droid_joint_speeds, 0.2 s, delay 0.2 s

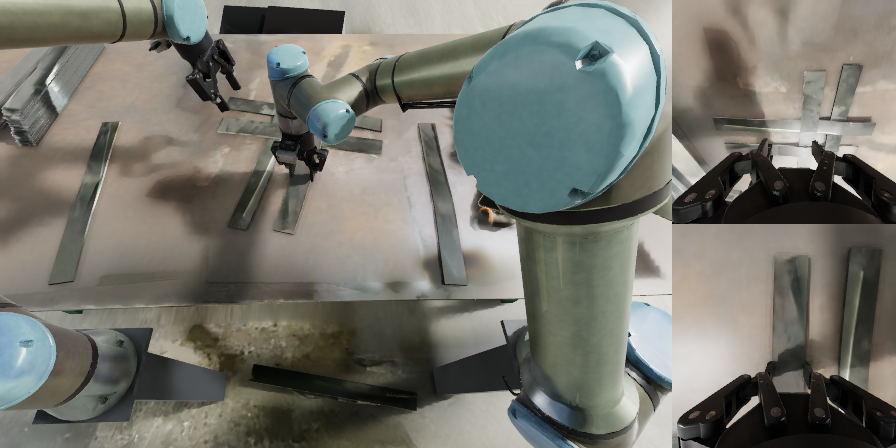R joints 126 -53 88 -126 -90 50, 468 64 14, 0 0 -100, 22 98 0, 50. L joints 65 -72 96 -118 -109 77, 569 222 172, -8 -32 -94, 98 -22 -1, 73. Camera -58 -3 655, 50 -2 -87, -2 -100 1

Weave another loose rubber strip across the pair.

[0.00, 0.00, 0.00, -0.01, 0.00, 0.00, 0.17, -0.09, -0.14, 0.26, -0.28, 0.11, -0.50, 0.17]
